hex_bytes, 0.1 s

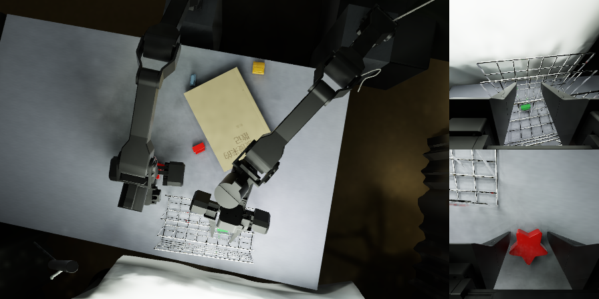R -188 1224 -5, -1 99 -12, -100 0 9, 64. L 1 1104 -150, -27 50 -83, -95 -1 30, 42. Camera 1239, 1 100 5, 100 -1 0

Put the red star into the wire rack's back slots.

7F77FD7F97F480B7FCBDF80080080080080080083C
